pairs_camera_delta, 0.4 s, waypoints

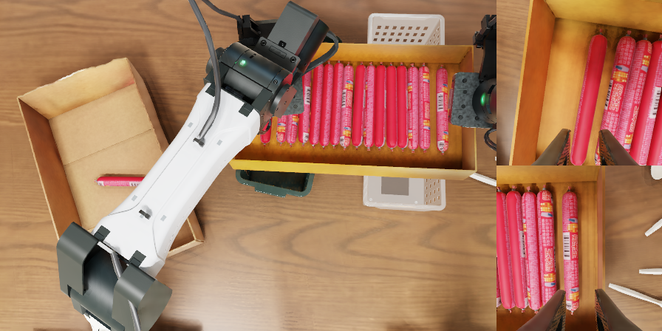R 316 -91 688, 10 -12 99, 99 7 -9, 20. L 25 -111 740, 3 -14 99, 100 -8 -4, 20. Camera 875, -9 -21 -97

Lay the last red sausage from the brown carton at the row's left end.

R: rotation rx=+0.1 ry=+0.0 rz=+0.0 grip=-1 | L: position x=-95 y=+10 z=-17 rotation rx=+2.6 ry=+0.1 rz=-31.9 grip=-1
